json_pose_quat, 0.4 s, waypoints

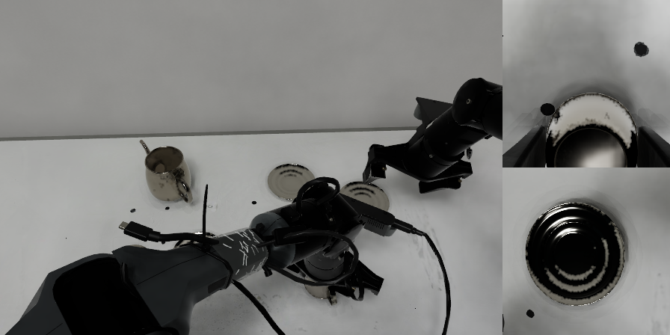R 480 -241 89, 30 23 -92, -1 -97 -25, 99. L 342 -106 26, 20 -10 -98, -51 -86 -1, 52. Camera 16 3 620, 69 0 -72, -2 -100 -2
{"right": {"position": [0.480, -0.241, 0.089], "rotation": [0.123, -0.981, 0.024, -0.151], "gripper": 0.099}, "left": {"position": [0.342, -0.106, 0.026], "rotation": [0.023, 0.958, -0.264, 0.109], "gripper": 0.052}}

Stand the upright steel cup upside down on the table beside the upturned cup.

{"right": {"position": [0.485, -0.270, 0.078], "rotation": [0.024, -0.972, -0.090, -0.215], "gripper": 0.100}, "left": {"position": [0.344, -0.110, 0.019], "rotation": [0.026, 0.958, -0.261, 0.118], "gripper": 0.012}}
